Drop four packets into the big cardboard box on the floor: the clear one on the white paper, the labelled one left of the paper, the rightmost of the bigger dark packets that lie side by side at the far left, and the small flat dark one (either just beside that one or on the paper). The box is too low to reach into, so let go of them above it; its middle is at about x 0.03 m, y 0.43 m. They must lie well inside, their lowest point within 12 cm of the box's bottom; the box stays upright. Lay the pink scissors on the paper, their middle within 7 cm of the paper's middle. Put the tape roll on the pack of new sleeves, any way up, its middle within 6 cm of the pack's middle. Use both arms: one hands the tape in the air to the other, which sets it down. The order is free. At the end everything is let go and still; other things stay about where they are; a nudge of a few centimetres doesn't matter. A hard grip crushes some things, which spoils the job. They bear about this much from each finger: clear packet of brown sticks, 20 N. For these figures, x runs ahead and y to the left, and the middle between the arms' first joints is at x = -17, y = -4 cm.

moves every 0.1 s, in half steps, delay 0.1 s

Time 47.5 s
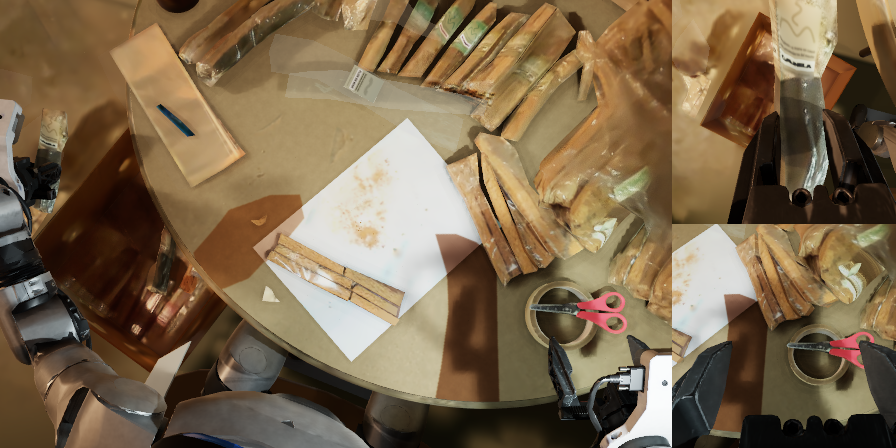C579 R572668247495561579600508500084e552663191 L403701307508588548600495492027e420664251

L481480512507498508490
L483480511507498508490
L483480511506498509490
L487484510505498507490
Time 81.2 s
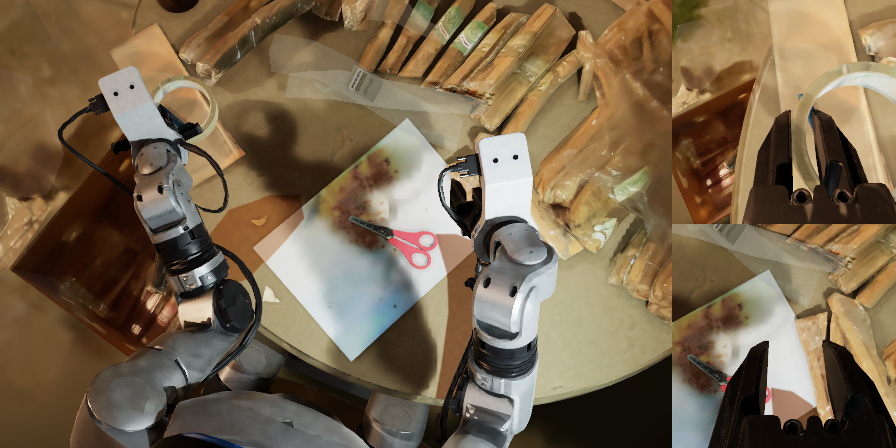C579 R543676295489570570599500516035e543661233 L436702328469566568589495546014e464674257

L481530507
L492518501
L500508500
L499504498
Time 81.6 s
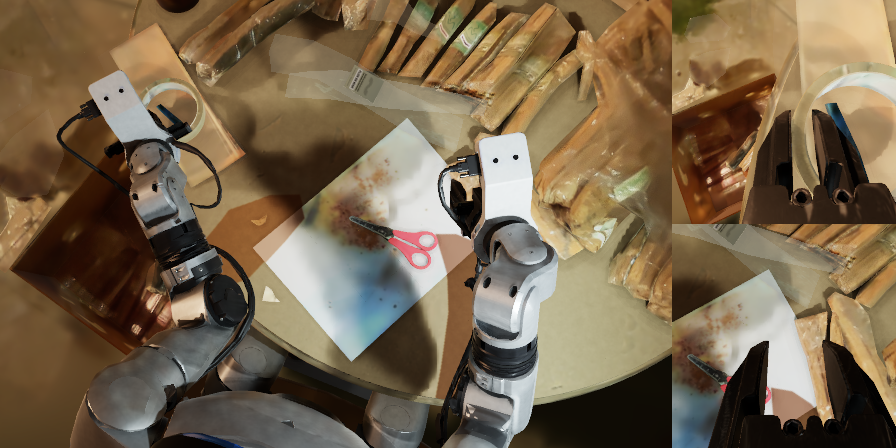C579 R543676295489570570599500515035e543661233 L432706330465566566586494551014e463674258

L499504498
L500504500
hold
hold
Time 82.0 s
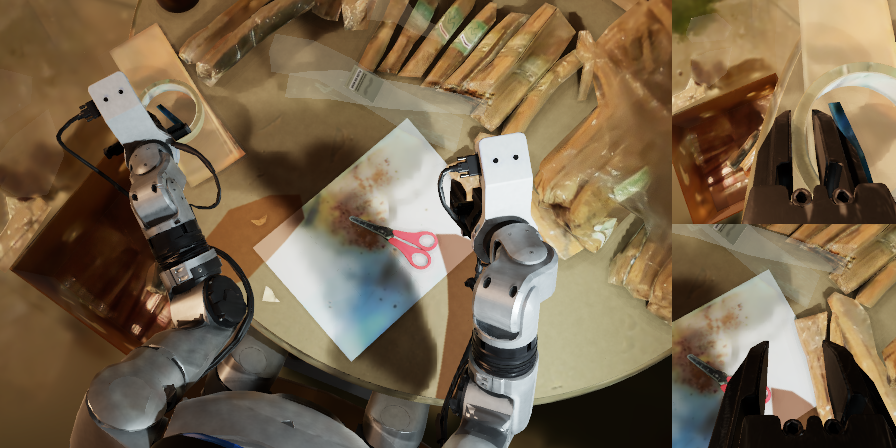C579 R543676295489570570599500515035e543661233 L432707329465566566586495551014e462674258

hold
hold
hold
L500510496502500495490
L501520491504500488490
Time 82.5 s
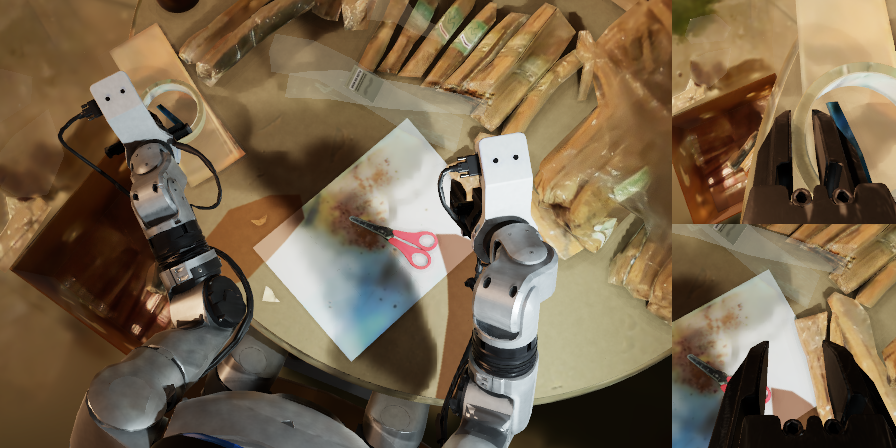C579 R543676295489570570599500515035e543661233 L432707329465566566586495550014e462674258

L501526493504500488490
L503526497503500492490
L504518499
L504512499
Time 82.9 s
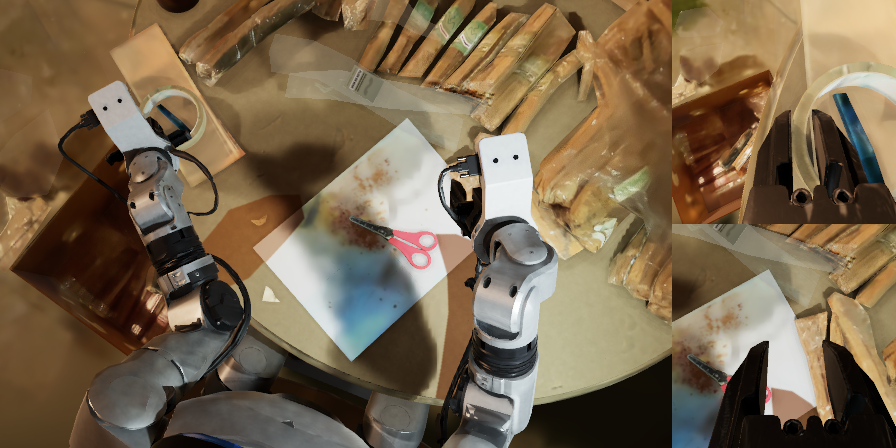C579 R543676295489570570599500515035e543661233 L432711328468566568586491550014e461676256

L504506499
L504506499
L503504497
L503504497
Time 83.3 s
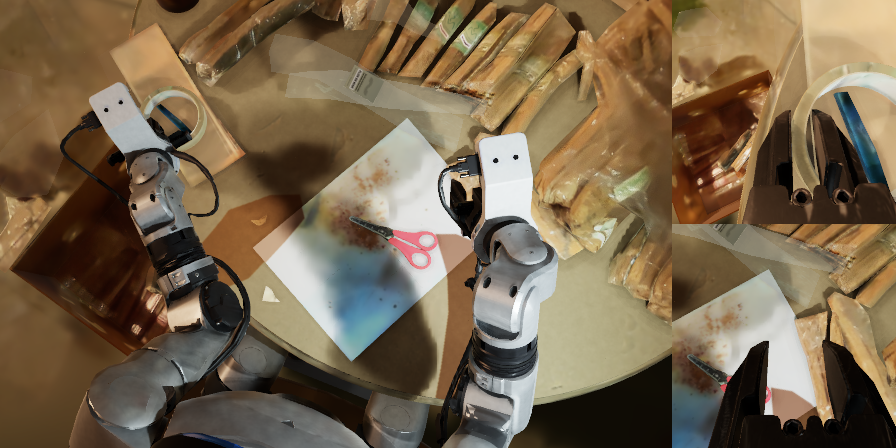C579 R543676295489570570599500515035e543661233 L432711329469566568586490550014e461676256

hold
hold
L500502500498500501517
L500502500498500501517
L500500500498500501513
